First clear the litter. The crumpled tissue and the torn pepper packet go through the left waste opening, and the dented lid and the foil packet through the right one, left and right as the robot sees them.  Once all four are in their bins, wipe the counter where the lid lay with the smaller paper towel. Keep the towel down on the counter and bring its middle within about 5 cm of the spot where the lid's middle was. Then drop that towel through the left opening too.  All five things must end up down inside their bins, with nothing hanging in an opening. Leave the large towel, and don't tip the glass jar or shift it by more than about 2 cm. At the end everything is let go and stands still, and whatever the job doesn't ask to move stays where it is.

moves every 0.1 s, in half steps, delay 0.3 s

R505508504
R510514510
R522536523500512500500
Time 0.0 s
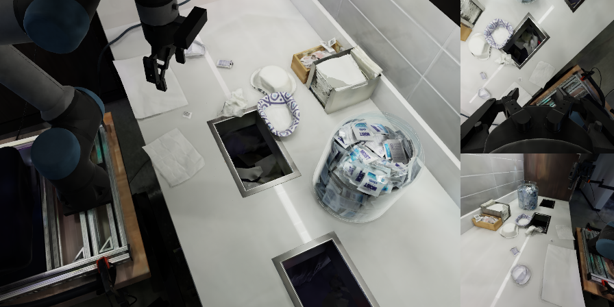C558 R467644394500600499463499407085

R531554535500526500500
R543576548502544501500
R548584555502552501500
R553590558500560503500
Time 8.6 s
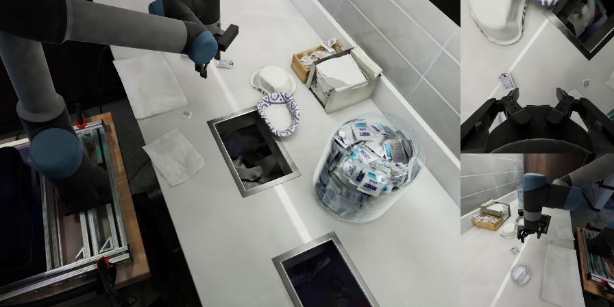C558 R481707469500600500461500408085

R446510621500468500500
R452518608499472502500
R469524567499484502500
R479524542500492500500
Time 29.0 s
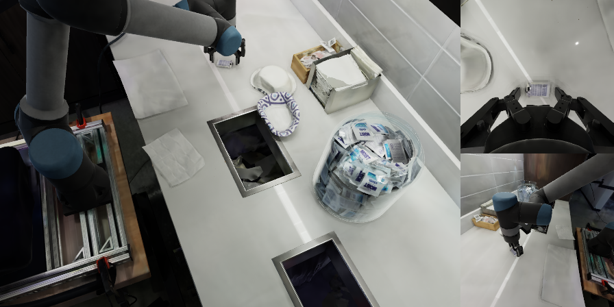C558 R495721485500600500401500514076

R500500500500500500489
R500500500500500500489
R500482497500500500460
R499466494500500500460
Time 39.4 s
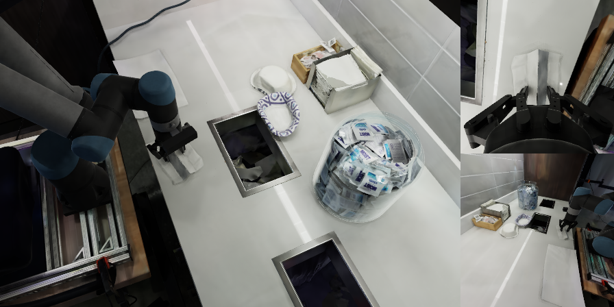C558 R458720388500600500420500439028

hold
hold
hold
hold
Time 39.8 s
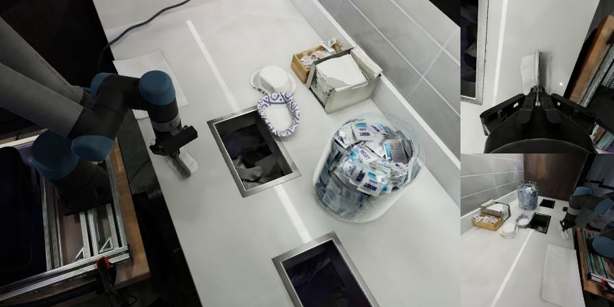C558 R458719388500600500420500439004

hold
hold
hold
hold
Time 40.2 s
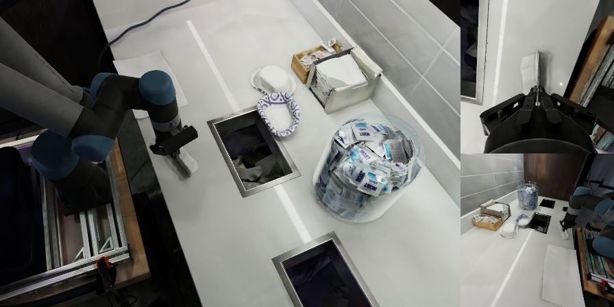C558 R458719388500600500420500439004

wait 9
R500484503
R501466506
R506448531
R511442553500502500496
R519454595500506500496
R522468619500510500496
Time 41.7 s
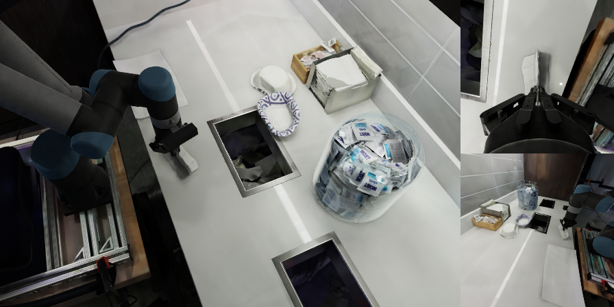C558 R459714389500600500420500439004

R526488642500514500496
R530496645500516500496
R530502648500516500496
R528502646500516500496
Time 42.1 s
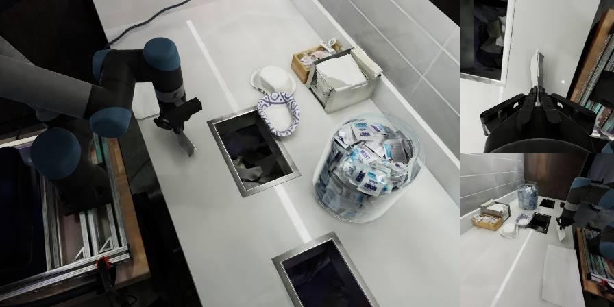C558 R463708409500600500417500444004

R528500646500516500496
R528500646500516500496
R530502648500514500496
R530504648500514500496
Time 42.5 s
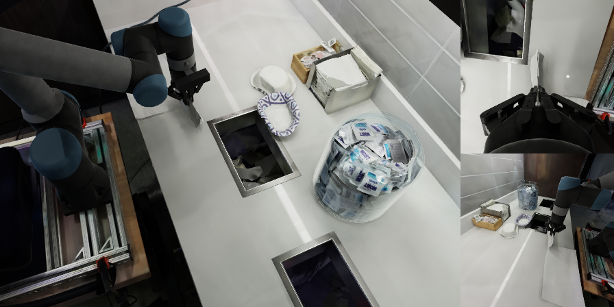C558 R468708435500600500412500453004

R527518635499510502496
R524528623499506502496
R516548585
R511556560
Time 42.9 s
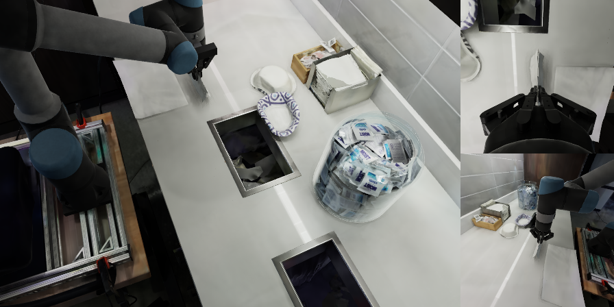C558 R474708462501600500408501460004

R504548524
R501530511
R498512499
R498508499
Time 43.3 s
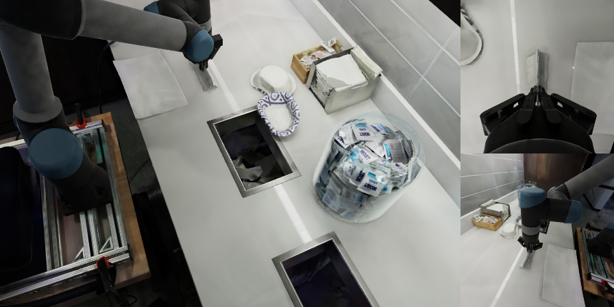C558 R477717474500600500408500461004

R497504497
R497504497
R497504497
R497504497
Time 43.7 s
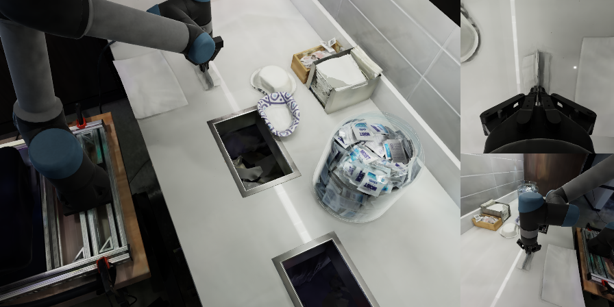C558 R477718474500600500408500461004

R497502497
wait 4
R494500513
R487500528
R478500552
R474500564
R471500574
R471500574
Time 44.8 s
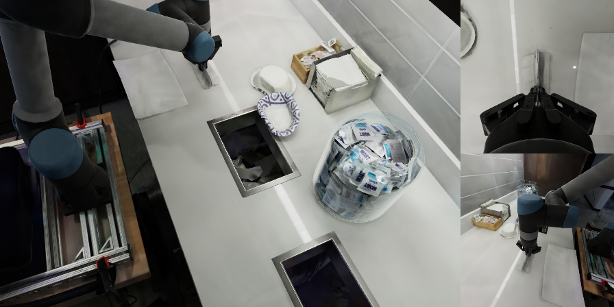C558 R474718478500600499408500461004

R472500575
R472500575
R471500574
R471500574
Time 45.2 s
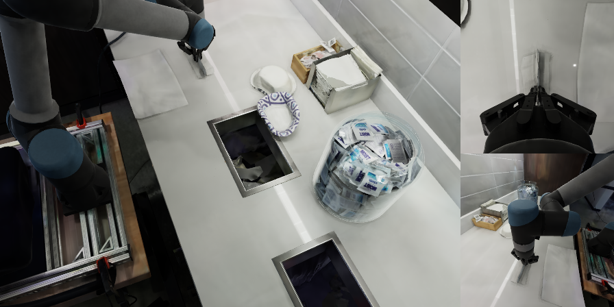C558 R469719491500600499408500461004

R477500561
R484500546
R491498524
R498498512
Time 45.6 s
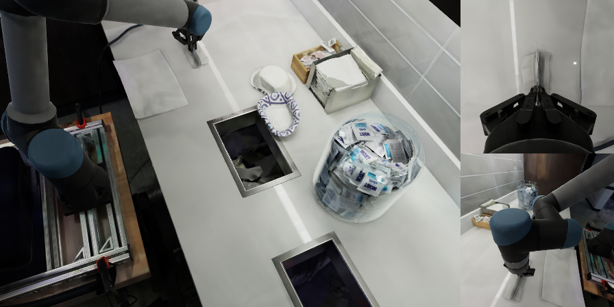C558 R464719504500600499408500461004

R502498504
R502500504
R502500504
R502500504
